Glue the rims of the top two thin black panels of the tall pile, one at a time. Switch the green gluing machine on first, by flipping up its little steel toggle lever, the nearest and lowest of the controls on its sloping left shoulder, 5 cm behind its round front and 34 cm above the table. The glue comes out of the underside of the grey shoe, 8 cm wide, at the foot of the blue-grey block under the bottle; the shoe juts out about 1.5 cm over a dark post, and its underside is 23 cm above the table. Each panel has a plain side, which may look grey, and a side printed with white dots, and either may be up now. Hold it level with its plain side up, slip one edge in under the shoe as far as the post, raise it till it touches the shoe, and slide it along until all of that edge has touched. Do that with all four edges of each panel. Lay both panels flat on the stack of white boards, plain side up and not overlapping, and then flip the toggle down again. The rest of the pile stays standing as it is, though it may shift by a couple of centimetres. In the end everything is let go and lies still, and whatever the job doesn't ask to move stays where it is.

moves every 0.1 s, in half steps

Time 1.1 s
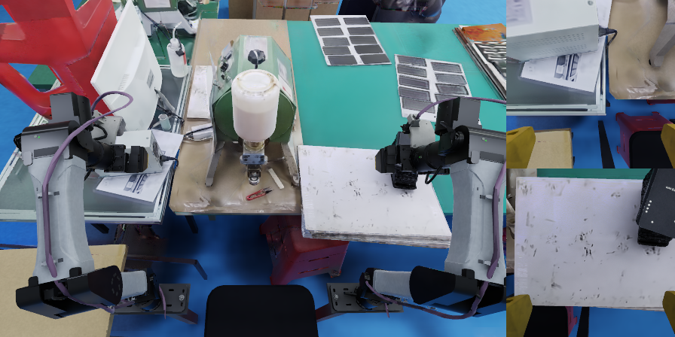C557 R598641348501589546600499500094 L421642348500589546600500500095

L518490520509500487460
L535478539516500475460
L551468558525502464460
L560460571530502458460
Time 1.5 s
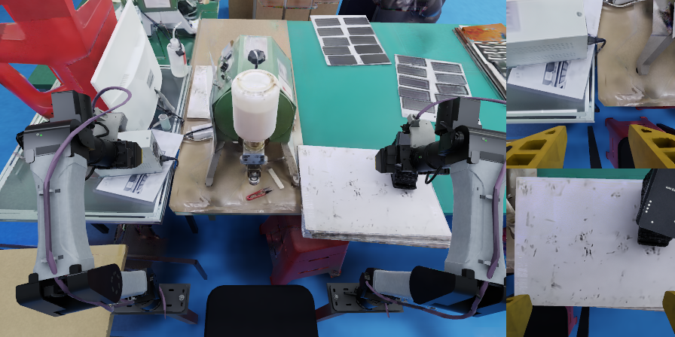C557 R598641348501589546600499500094 L424641352508586550599490501036

L564448576536502455460
L566444578538502453474
L566442578538502453491
L566446578536504453500
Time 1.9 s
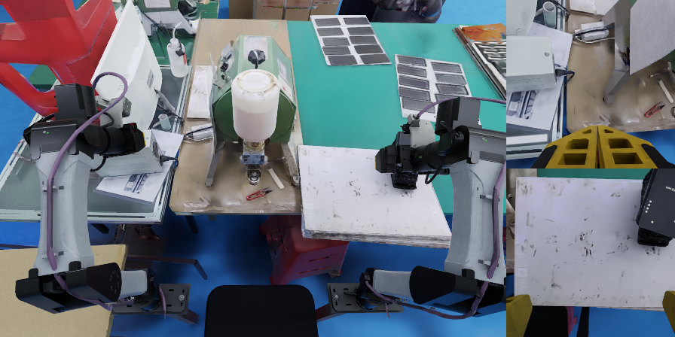C557 R598641348501589546600499500094 L433635362525574562595470498000

L566448576534504451500
L566446578536504451500
L566444578536502451500
L566438578538502453500
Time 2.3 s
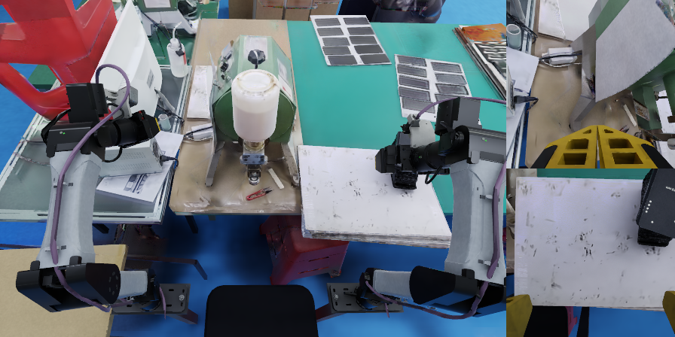C557 R598641348501589546600499500094 L442632372539559571586450494000

L562434577540502455500
L560432577540502455500
L560442577535502461500
L560452577533502467500
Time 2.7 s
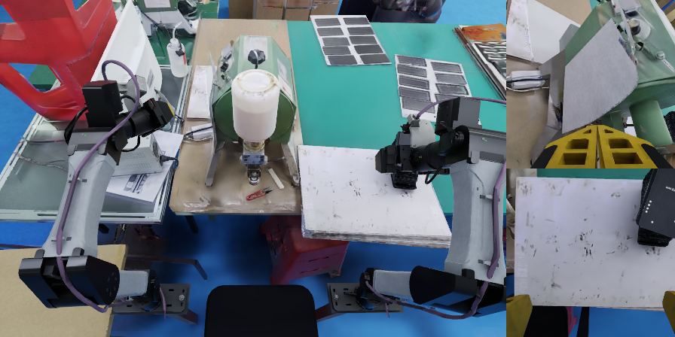C557 R598641348501589546600499500094 L451628382549540577575435486000

L556468573526502478500
L547478564519500486500
L536480555517498491500
L519478538515498493500
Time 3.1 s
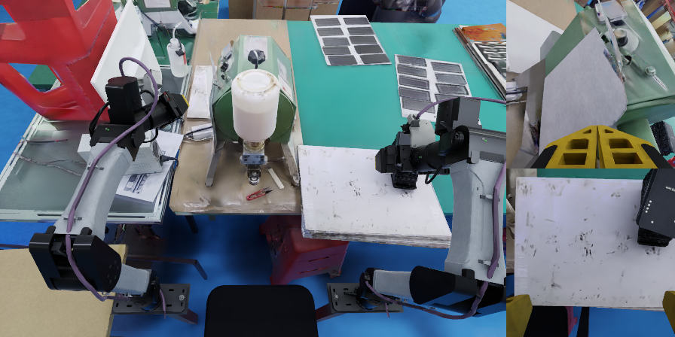C557 R598641348501589546600499500094 L459629391553533578570431482000

L515478531514498497500
L514478529514498497500
L518484530512498499500
L516486527510498499500
